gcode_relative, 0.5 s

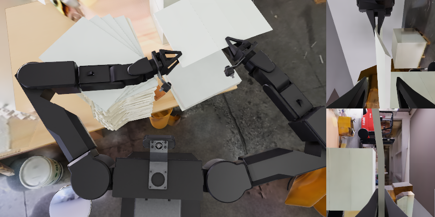R 482 -237 537, 73 69 -1, 0 1 100, 5. L 417 -56 523, 43 -90 1, 2 0 -100, 38. Camera 0 -14 1223, 30 1 -95, 3 -100 0

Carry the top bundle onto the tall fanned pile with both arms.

T1 G91 G1 X-0.1 Y-0.4 Z0.3 A0.0 B0.0 C0.0 S0.0
T2 G91 G1 X7.7 Y-14.6 Z-1.4 A0.3 B-0.2 C-0.1 S29.7
